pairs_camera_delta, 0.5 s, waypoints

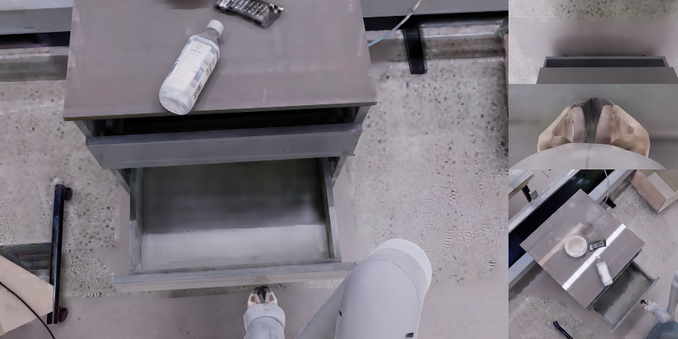R 17 309 1239, -4 -31 95, -100 5 -3, 0. Camera 830, 0 -37 -93

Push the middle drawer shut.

position x=-5 y=-62 z=+23 rotation rx=+3.5 ry=-0.1 rz=-0.6
